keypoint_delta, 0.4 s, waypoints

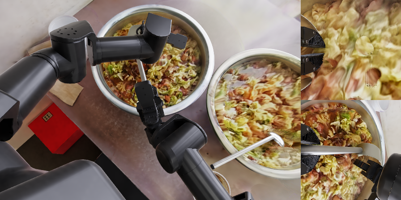R -15 761 263, -12 65 75, 96 -10 25, 19. L -7 856 522, -10 93 36, -26 32 -91, 11. Camera 962, 0 96 28, 100 0 0

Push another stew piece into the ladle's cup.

R496498487519498505482502495 L526454467521509469525511482
